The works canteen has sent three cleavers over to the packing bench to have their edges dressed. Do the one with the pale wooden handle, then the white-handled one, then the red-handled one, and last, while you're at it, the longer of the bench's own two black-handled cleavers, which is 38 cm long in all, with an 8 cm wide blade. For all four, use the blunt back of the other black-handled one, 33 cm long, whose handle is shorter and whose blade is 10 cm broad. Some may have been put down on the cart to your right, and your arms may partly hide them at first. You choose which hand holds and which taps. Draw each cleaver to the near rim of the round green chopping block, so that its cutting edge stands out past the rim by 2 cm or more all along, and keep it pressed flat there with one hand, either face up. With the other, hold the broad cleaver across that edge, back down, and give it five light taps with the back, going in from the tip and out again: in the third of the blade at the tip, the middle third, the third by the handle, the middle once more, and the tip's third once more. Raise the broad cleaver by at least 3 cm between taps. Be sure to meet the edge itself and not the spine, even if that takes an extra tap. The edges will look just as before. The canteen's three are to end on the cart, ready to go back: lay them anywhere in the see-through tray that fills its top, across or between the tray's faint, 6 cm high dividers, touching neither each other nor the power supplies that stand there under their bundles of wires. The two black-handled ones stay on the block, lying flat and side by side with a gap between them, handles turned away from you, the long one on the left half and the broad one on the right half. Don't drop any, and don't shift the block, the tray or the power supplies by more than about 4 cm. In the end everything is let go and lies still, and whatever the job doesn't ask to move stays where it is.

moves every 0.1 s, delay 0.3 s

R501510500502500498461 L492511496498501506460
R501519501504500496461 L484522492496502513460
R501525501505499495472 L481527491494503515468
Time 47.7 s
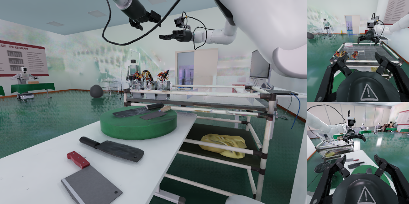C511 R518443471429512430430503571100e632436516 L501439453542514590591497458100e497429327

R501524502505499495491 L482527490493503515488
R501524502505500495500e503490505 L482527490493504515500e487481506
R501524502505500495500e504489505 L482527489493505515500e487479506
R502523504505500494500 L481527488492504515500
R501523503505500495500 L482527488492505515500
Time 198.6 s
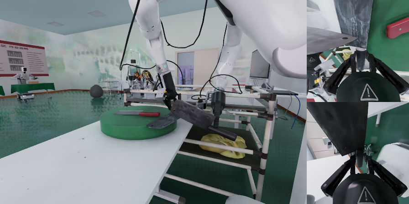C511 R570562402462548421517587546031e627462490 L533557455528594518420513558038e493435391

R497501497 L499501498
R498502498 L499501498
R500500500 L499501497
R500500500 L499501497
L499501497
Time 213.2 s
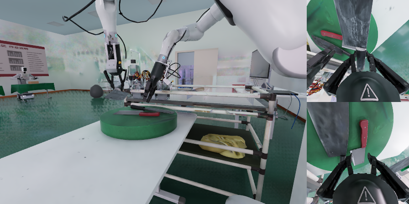C511 R488539464461590479471467410057e574430509 L451522451498596529401501489038e479410379

R501498493500497500500
R501498493
R501499495
hold
hold
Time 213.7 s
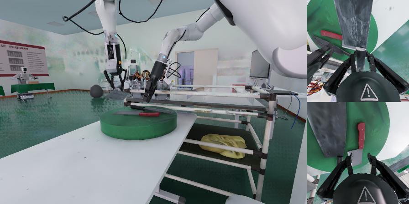C511 R489539461462590477475467409057e573430508 L451522451498596529401501489038e479410379

hold
R497513495501499499500
R494527490
R493532486
R493530487
R493523490499500500479
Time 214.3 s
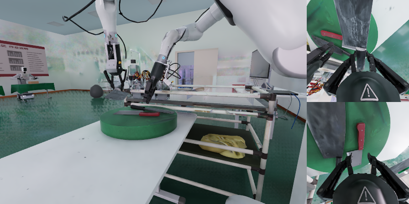C511 R487544459463590478475468409057e571432505 L451522451498596529401501489038e479410379

R495517492499500500479
R496511495500501500485
R498507495
R498504497
R499503500
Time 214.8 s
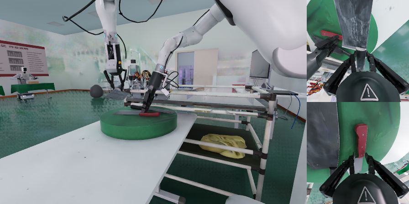C511 R485555455464590478475468409037e568438498 L451522451498596529401501489038e479410379

R501502500500500500464
R503502500499500499464
R502502500500500499473
R502502500500501499473
R502502500500499500473
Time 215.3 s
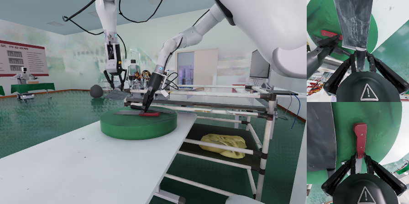C511 R484556454463590478476468408028e568439496 L451522451498596529401501489038e479410379

R502500500
R502499500
R502494501
R501489501
R497483502
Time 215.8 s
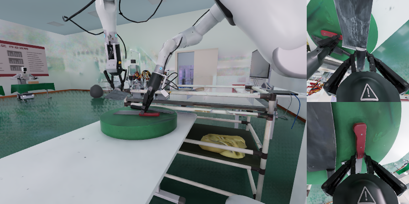C511 R484556454463590478475467409028e568439497 L451522451498596529401501489038e479410379

R495479502
R495477502
R494476503
R494484503
R495492501
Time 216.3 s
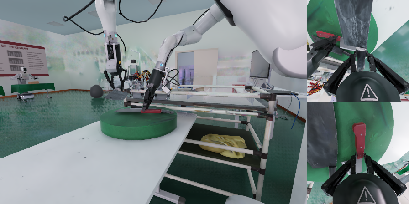C511 R486549454465591477475468409028e568436499 L451522451498596529401501489038e479410379

R497497500
R495497500
R495497500
R496497500
R496496499
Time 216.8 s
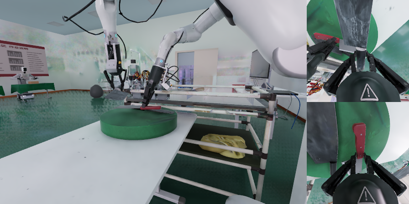C511 R486546455464591478475468409028e568434501 L451522451498596529401501489038e479410379

R497497500
R498498500
hold
hold
R511493505497500498490 L500503501500498499490
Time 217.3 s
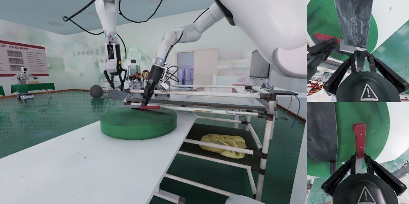C511 R485545454464590478476467409028e568433502 L451522451498596529401501489038e479410379

R523486509495500496490 L500505501500496499490
R529483514494501495490 L502506503500495500490
R531484513494500495490 L503507503500496500490
R530484513494501495490 L500507500500496500490
R530483513494501495490 L500508499499495500490
R530482512494501495490 L501507500500495500490
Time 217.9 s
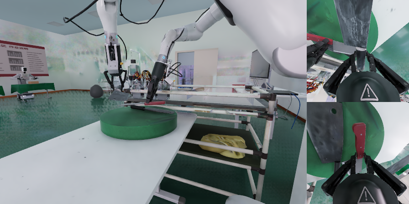C511 R495539458469590470475462411028e574429509 L451524453496595530402502482038e480411379

R530483511494501495490 L502507502500496500490
R530483510494501496490 L501507501500496499490
R530483510494501496490 L500508500500495500490
R530482511494501495490 L501508502500495500490
R530482510495502495490 L502507502500496500490
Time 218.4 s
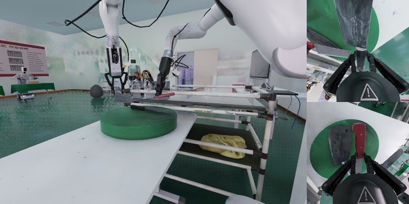C511 R509530464476589461471455415028e584424517 L450526453494596529404502473038e480413378

R530482510495502496490 L500507501500495499490
R531482509495501496490 L502507501500496499490
R530482510495502496490 L502507501500495500490
R529481509496502496490 L502507503500496500490
R531482509496502496490 L501507502499496500490
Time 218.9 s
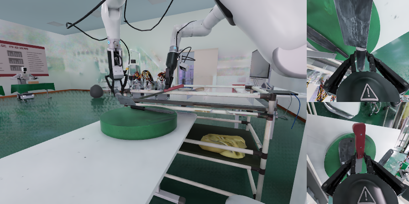C511 R524521469482587453467450420028e594419523 L450529453492595529407503463038e480414379

R530481508496501497490 L500507501499495500490
R530482509496502497490 L501507502500496500490
R530481508496502497490 L502508502500496500490
R531482508497502497490 L502508501500496500490
R531482509497503497490 L502507502500496500490
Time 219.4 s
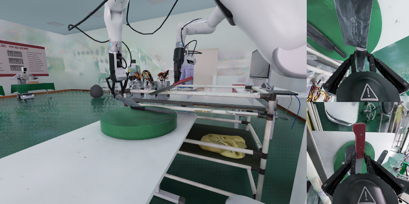C511 R539511474485584448462447424028e605414527 L450532454489595528411503454038e481416380

R531482510497503497490 L501507502500496500490
R531483510497503497490 L501507502500496500490
R530484510498504498490 L502507502500496499490
R530485512499504498490 L502507502500496500490
R531486514499504498490e529483498 L501507502500495500490
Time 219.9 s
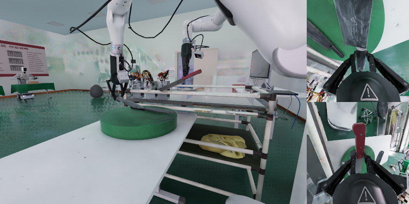C511 R554503480487582445457445428028e617409528 L449535455487595527416504446038e482418381

R530487514499505498490e529483497 L502507502500496500490
R530489516500507498490 L501507502500496500490
R530490517500507499490 L501507502499496500490
R531493518501507499490 L502507502500495500490
R528495520502508499490 L502507502500496500490
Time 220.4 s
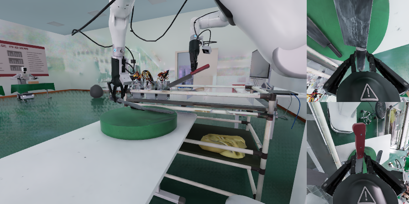C511 R568496488484583446449447432028e631403527 L449538455485595526421505438038e482419382

R527497523503508500490 L501508500499496500490
R527500524503508500490 L500507501499495500490
R526502525504509500490 L501507502500496500490
R525504525504509500490 L501507501500496500490
R525506525505510500490 L500507500500496500490
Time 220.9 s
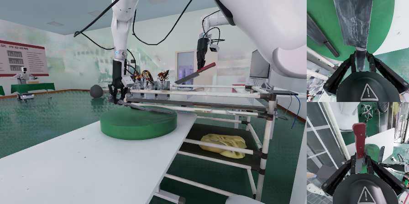C511 R582494499478585452441449437028e647400522 L449540456483596524428505431038e484421385

R524508526505510500490 L501507501500496500490
R525509525505510500490 L501508502500495500490
R524511525505511500490 L501508502499496500490
R525512524505510500490 L501507502499496500490
R524513523505510500490 L501506501500495500490
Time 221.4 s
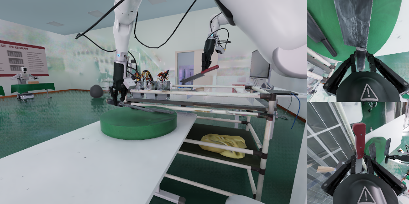C511 R592497513470589465432454443028e660398514 L449543457481595523435506424038e485423387

R524514523506511500490 L501507500500496500490
R524514522506511500490 L501508500500496500490
R525515521505510500490 L501508502500497500490
R525515520505510500490 L501509502499498500490
R525515520505511500490 L501510501
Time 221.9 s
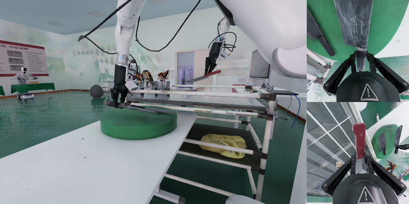C511 R604503527464591482423460451028e670396505 L449546458480596522443506418038e487424390

R525515519505510501490 L503510501
R525515517505510501490 L503510500
R527516517505511500490 L501510500
R527516516506510500490 L501510501
R527515515506510500490 L502510502
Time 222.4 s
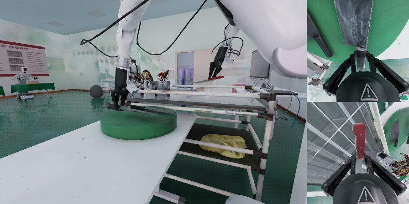C511 R616511538461592498416463461028e677395496 L449550458479596520444506417038e489427392

R528515514505511500490 L503508502
R529516513505510500490 L503507501
R527517512505510500490 L502505501
R525519511505510501490 L502504501
R517523506503505500490 L502503501
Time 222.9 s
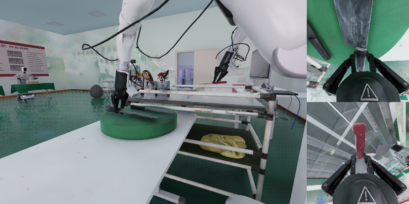C511 R629519546462591514410467472028e682398487 L449554458479596520444506417038e490429394

R510526501 L502503501
R502519500 L502503501
R500513500 L502503501
R499507500499500501514 L502503501500501500514
R500503499499500500509 L502502501500501500507
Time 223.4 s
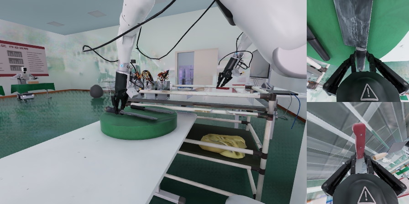C511 R637530549464591522408468478028e684405483 L449555458479596520445506417038e491430394

R500500498499501500507 L502501501500500500505
R501501496 L503503498
R502502497 L503503497
R502502496 L503503496
R505491496 L503490495
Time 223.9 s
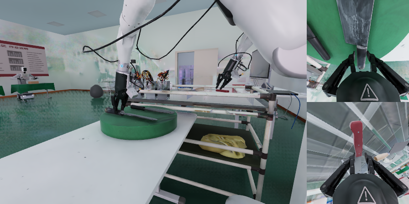C511 R636531550463590522408467479036e684406484 L448555459479595521444506417045e491429394

R508480496 L503477494
R509475497500500500522 L499469495500501501520
R509476496500500500522 L499470494500501501520
R509476496500500500514 L499471493500500500514
R509476496 L499469494
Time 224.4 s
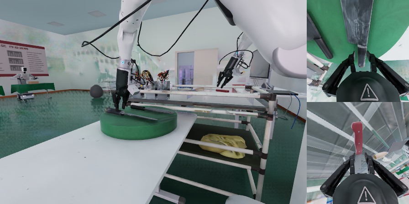C511 R639525549463591521408468478043e685402482 L451548458480596521444506417051e487426390

R509475496 L500469495
R509475497 L501469495
R509475497 L501470495
R510476497 L501470495
R507486498 L500482497
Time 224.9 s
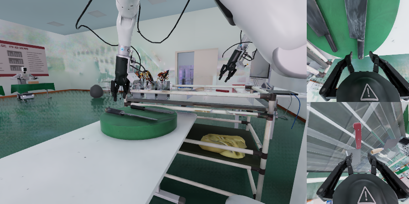C511 R643512548463591521408468478057e686396478 L451533455480596521444506418065e482417384

R503496499 L499494499
hold
hold
hold
hold
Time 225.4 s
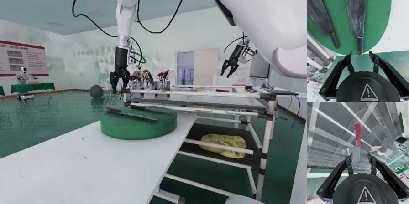C511 R645506547463591521408468478057e687392476 L452525454480596521444506418065e480412382

hold
hold
hold
hold
hold
